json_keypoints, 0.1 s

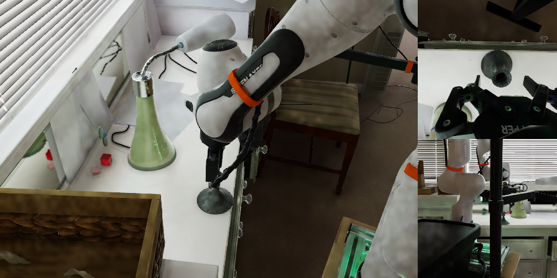R 420 -123 91, 0 0 -100, -33 94 0, 88. Camera 106 516 766, 36 -70 -62, -89 -46 0
{"arm": {"points": [420.2, -123.0, 210.6, 438.3, -173.3, 90.5, 402.6, -71.8, 90.8]}}

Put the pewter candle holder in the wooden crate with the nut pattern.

{"arm": {"points": [421.3, -122.6, 201.3, 439.3, -172.9, 81.2, 403.5, -71.5, 81.5]}}
